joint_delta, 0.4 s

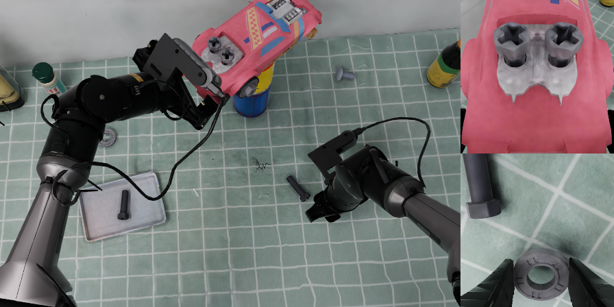R joints 25 105 -56 -2 45 0, 282 -166 26, -1 -1 -100, 44 -90 1, 37. L joints -14 107 -93 -46 47 62, 454 60 247, 44 -62 -64, -81 -58 0, 93. Camera 91 49 953, 32 -3 -95, -10 -100 0

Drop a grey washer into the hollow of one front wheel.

R340494428510569365494 L500500500500500500490
